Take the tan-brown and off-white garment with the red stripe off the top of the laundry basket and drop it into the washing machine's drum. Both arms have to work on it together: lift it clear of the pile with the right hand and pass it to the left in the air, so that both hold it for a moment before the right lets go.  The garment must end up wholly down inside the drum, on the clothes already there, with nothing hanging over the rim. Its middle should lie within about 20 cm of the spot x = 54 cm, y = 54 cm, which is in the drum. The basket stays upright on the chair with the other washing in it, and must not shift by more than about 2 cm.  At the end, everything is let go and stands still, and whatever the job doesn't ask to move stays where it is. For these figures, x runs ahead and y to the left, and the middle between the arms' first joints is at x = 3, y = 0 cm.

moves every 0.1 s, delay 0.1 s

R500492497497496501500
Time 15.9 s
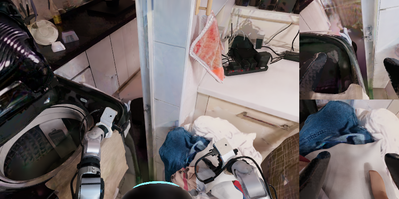C544 R550672350470559575587485547076e571648273 L462658388540533586586520452076e452639303

R500485494495493502500
R500484484491489504500
R499489478490488505500
R499491478492490505500
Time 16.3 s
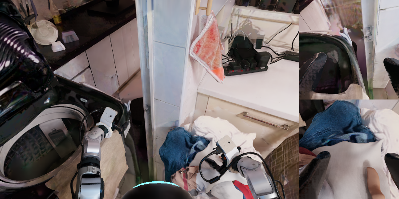C544 R551667346462565566582490557076e574644273 L462658388540533586586520452076e452639303

R498496480493492504500
R499497483495493504500
R500497486496494503500
R500497489497496503500
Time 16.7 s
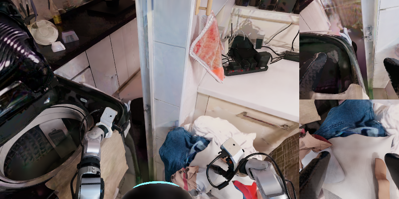C544 R551666339453567557576498565076e577640271 L462658388540533586586520452076e452639303

R501497491497497502500
R501498491497497502500
R501498491497497502500
R501498491497497502500
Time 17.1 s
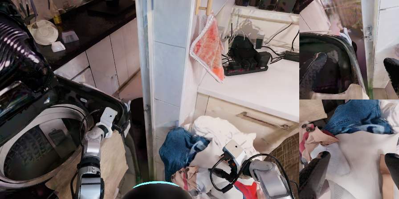C544 R551665336450569553573502568076e578639270 L462658388540533586586520452076e452639303

R501498494
R501498497
hold
hold
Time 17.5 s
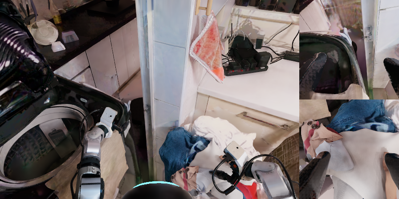C544 R551665335448569551572503569076e578638269 L462658388540533586586520452076e452639303

hold
hold
hold
hold
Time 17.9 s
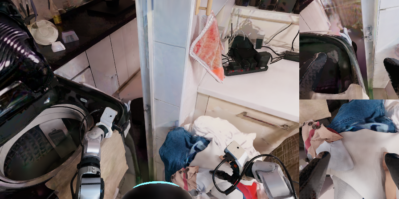C544 R551665335448569551572504569076e578638269 L462658388540533586586520452076e452639303

hold
R499508500500500500488
R498516501501500501488
R497525502501500501493
R497528503
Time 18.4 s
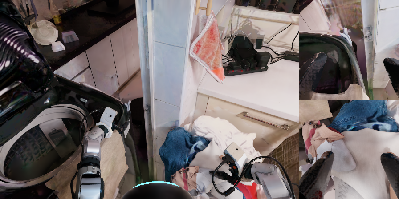C544 R550669334446567551572505569065e578640268 L462658388540533586586520452076e452639303

R497525503
R498516501
R498514501501500500500
R498513501
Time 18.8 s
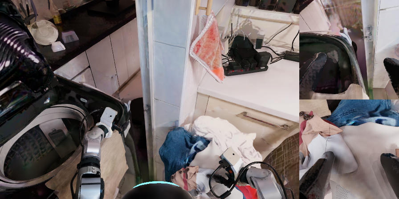C544 R550675335446567551572505569065e576643268 L462658388540533586586520452076e452639303

R498513501
R498511501
R498512500
R498514500499501500500
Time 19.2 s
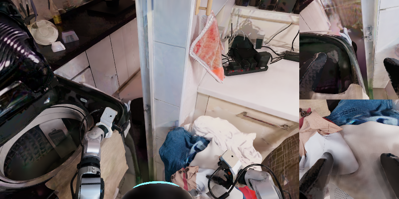C544 R549677336445565552572504570065e575645268 L462658388540533586586520452076e452639303

R499515499
R499515499
R500513498498502498500
R501512498497502498500
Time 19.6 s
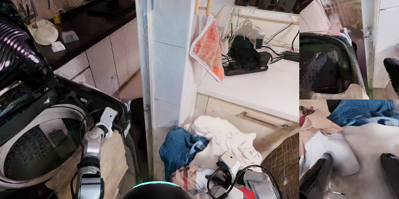C544 R548679336444564553571504570065e574646268 L462658388540533586586520452076e452639303

R501511497497502498500
R501511497497501499500
R501510497497501499500
R501511496497501498500
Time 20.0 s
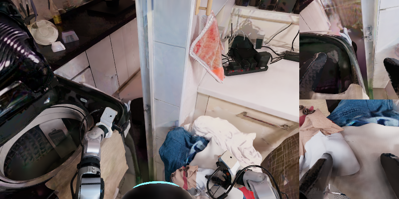C544 R548679336444563553571504570065e574646268 L462658388540533586586520452076e452639303

R501510496496502498500
R501510497497502498500
R501510497497502499500
R501510497497501499500
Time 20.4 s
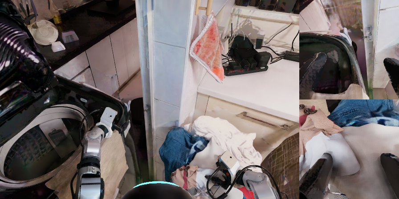C544 R548679337445564554572504570065e574646268 L462658388540533586586520452076e452639303

R501509496497501499500
R501509496497501499500
R501508497497501499500
R501508496497501499500
R501508496497501499500
R501508496497501499500
R501508496497501499500
R501508497497501499500
R501508497497501499500
R501509496497501499460
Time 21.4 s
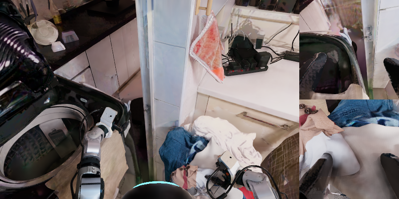C544 R548679337444564554571504570065e574646268 L462658388540533586586520452076e452639303

R501509496497501499460
R503509497497502498460
R505511496496503498460
R505511496496503498460
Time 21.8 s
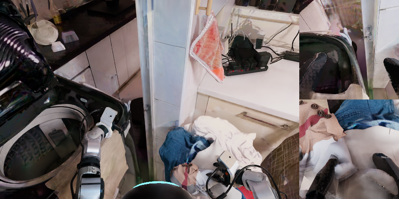C544 R547678337443563553570503571043e574646268 L462658388540533586586520452076e452639303

R504511496496503498460
R504511496496503498490
R504511496496502498490
R505510496496502498490
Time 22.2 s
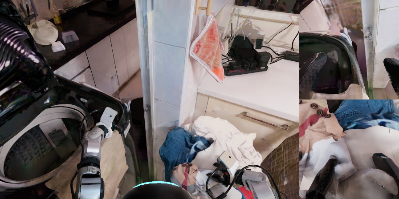C544 R547679337444563554571503571043e574646268 L462658388540533586586520452076e452640303

R504510496496502498490
R504510496496502498490
R504510496496502498490
R504510496496502498490
R504510496496502498490
R504510496496502498490
R504510496496502498490
R504510496496502498490
R504510496497502498490
R504510496497502498490
R504501496497502499490 L505495493503502503500
R504492497497502499490 L510491486507504505500
R503479498497502499490 L518482478512507509500
R502467500499501500490 L523474474515509510500
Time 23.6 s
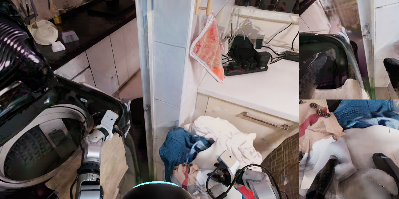C544 R549677336446566552573505569043e575645268 L464657383541530586582528451076e450646299

R498471502 L518478481512507508500
R495465504503498502490 L516479480512507509500
R495461505504498502490 L516481476512507511500
R496467504503498501490 L512486480510505509500
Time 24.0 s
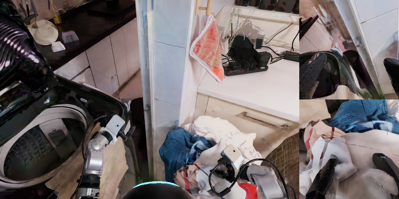C544 R549667336447566553573505568043e577641269 L471650375547522585573544448076e448653293

R495466504503499502490 L514485479511506509500
R495462504503499502490 L517485476512507510500
R496466504504499501490 L513487480510505508500
R496466504503499502490 L516485479511506508500
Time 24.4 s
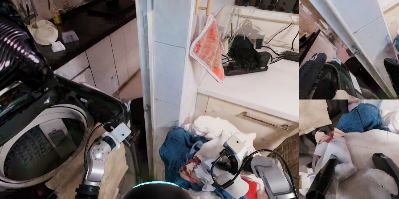C544 R549657338446565554573504568043e578636272 L477645367553515583564558449076e446657288

R496464504503500502490 L518488477512506510500
R497467504503500501490 L514491480510505509500
R497468504503500502490 L517490479511505509500
R497465505503500502490 L519490477512506510500
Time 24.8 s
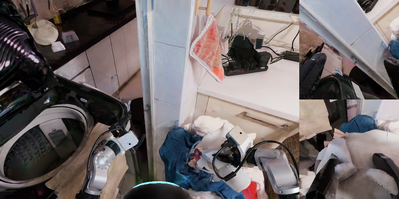C544 R548647339446563555573504568043e579632275 L484641360558510581554570453076e445658285

R498468505503500502490 L517493480510505508500
R498469504503501502462 L518493480511505508500
R498466504503501502462 L521493477511505509500
R498468504503501502462 L518495480510505509500
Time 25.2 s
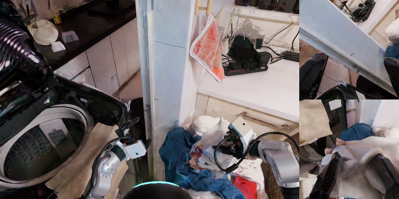C544 R548636341446561558574503567038e579627278 L492638352564505576542581459076e444659283

R499469504 L520494479510505509500
R498468504501501502490 L522495478511505510500
R499471504 L519496480510504508500
R499473503502501502490 L518497481509504508500
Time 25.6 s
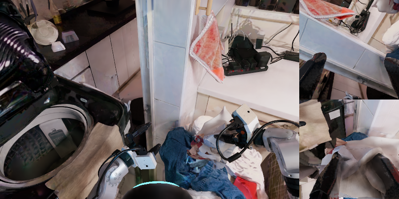C544 R547625342446559560575502566038e578620281 L500634344570502571529590468076e444659282

R499473503 L517497482509504508500
R498471504503501502490 L518497482509504509500
R499483503 L510499489506502506500
R500487502 L507500492504501505500
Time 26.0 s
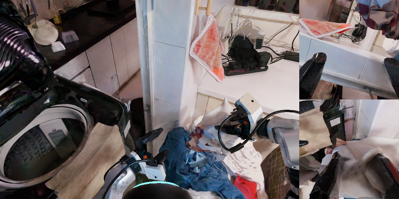C544 R547618343445557562576503565038e577615283 L507632337575500567520595477076e444659283

R500485502e498486500 L506500493504501504500
R500483503 L507500493504501504500
R499486502502500501490 L506501494503501504500
R497489502 L504501496502500503500
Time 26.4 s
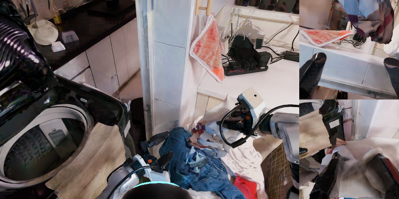C544 R547614344446557562577503564038e576611284 L510632334577501564514597482076e444658284

R498488501 L503500497502500502500
R498488501 L503501498502500502500
R499489501 L503500497502500502500
R500489502 L503501497502500502500
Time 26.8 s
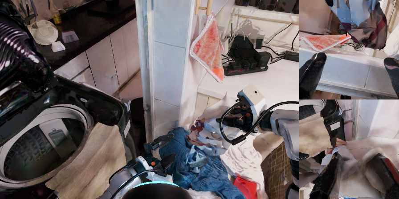C544 R546611344445556562576503565038e576610284 L512631332578501562511598485076e445658285

R500492502
R500495501 L498502502
R499495500 L497502503
R499495500 L497501503
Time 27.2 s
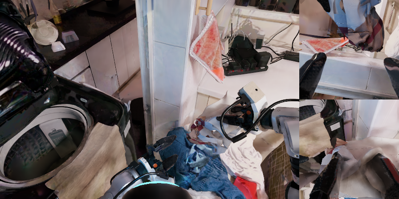C544 R547610345445556562577503564038e575609285 L513631331579501561510599487076e445658285

R499495500 L497502503
R499495500 L497502504
R499495500 L497502504
R500496500 L497501503
R500497501 L498500502
hold
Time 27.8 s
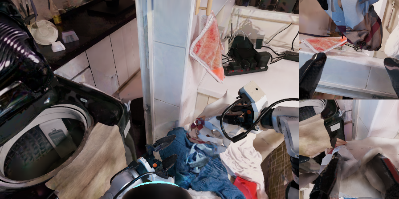C544 R547609345445555563576502565038e575608285 L513631332578501562510599486076e445658285

hold
hold
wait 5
L507502505499500501500
L514503510499501503500
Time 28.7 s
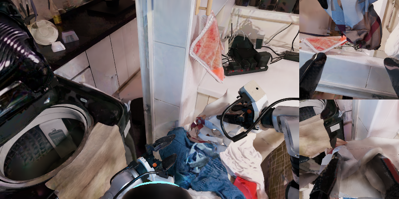C544 R547609345445555563576502565038e575608285 L513631332578501563510598486076e446658287

L525506517498503506500
L528509519497504507500
L522509514497503506500
L518510512497502504500
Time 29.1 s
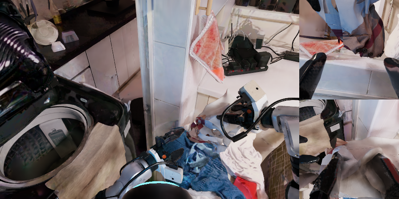C544 R547609345445555563576502565038e575608285 L521632338579506560504599484076e451655292

L518506510498501502500
L518503511499501502500
L512503508
L509502507
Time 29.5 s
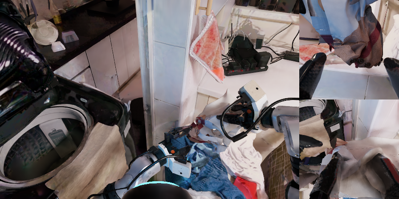C544 R547609345445555563576502565038e575608285 L526634342579510560501598482076e456654296

L509501505
L509499505
L508500505
L508499505
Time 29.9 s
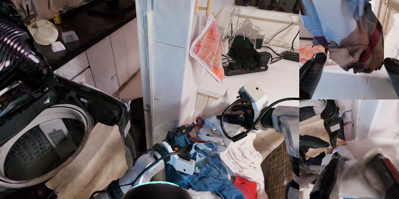C544 R547609345445555563576502565038e575608285 L528635344579511560501598481076e458653297

L508499504
L508499504
L505498502
L503498500
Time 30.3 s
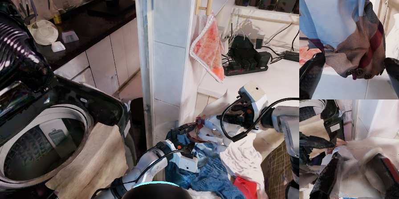C544 R547609345445555563576502565038e575608285 L531635346579511560501598481076e459652298

L502497499
L502497499
L502497499
L502497499
L502497499
L501498499
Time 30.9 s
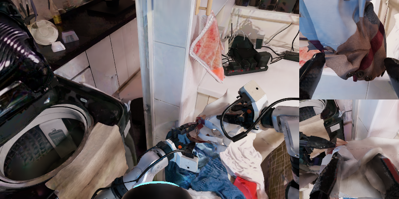C544 R547609345445555563576502565038e575608285 L531635346580510560501598482076e460652298

hold
hold
hold
L501498502500500500460
L502496505500500500460
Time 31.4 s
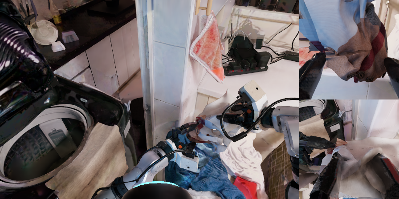C544 R547609345445555563576502565038e575608285 L531634346580510560501598482069e460652298

L501498505499500500460
L500501503498501500460
L499501501498500499460
L499501501499500499460
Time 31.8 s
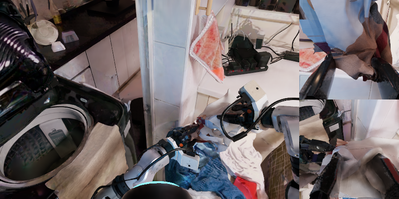C544 R547609345446555563577502564038e575608285 L532633347580510559500599483043e460651299

L499501501499500499460
hold
L499501501
L499501501
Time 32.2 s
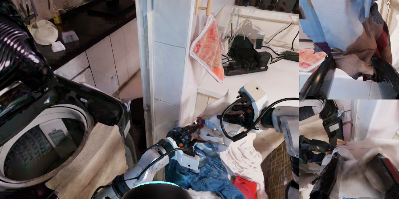C544 R547609345446555563577502564038e575608285 L532633346580510559501599483043e460651299

L499501501
hold
R500500499500501500539
R500500499500501500539
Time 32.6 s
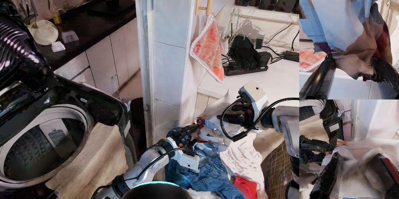C544 R547609345445555563576502564043e575608285 L532633346580509559501598483043e460651299

R501501500500501500533
R502503501499501500513
R501503501
R502503501 L500498499501500500460
